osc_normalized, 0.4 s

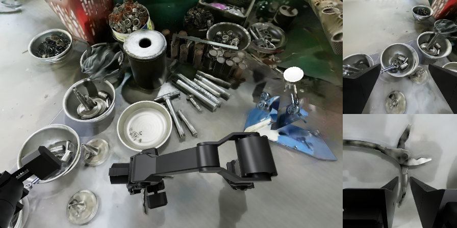R 176 3 13, -2 -4 -100, 91 -42 0, 20. L 349 240 286, 74 3 -67, 4 -100 0, 86. Camera 90 -4 690, 35 -27 -90, -61 -79 0

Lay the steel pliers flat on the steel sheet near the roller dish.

[0.009, -0.066, 0.400, 0.013, -0.010, 0.001, 0.16, 0.000, 0.000, 0.000, 0.000, 0.000, 0.000, -1.00]
